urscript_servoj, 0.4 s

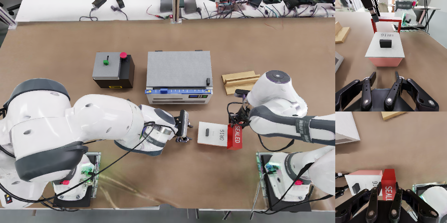R joints 28 -21 21 -166 25 137 35, 185 -288 123, -22 4 -98, -14 -99 0, 44. L joints -71 31 1 -123 -130 156 150, 171 -67 27, -10 -70 -71, -99 13 1, 60. Camera -14 35 938, 32 2 -95, 0 -100 -2
servoj([0.4860, -0.3682, 0.3609, -2.8978, 0.4288, 2.3984, 0.6131]) # right
rq_move(123) # right
servoj([-1.2449, 0.5419, 0.0135, -2.1381, -2.2616, 2.7181, 2.6129]) # left
rq_move(74) # left

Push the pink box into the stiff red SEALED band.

servoj([0.4876, -0.3839, 0.3616, -2.9053, 0.4288, 2.3943, 0.6151]) # right
rq_move(242) # right
servoj([-1.2608, 0.5419, 0.0243, -2.1379, -2.2901, 2.7142, 2.6385]) # left
rq_move(76) # left
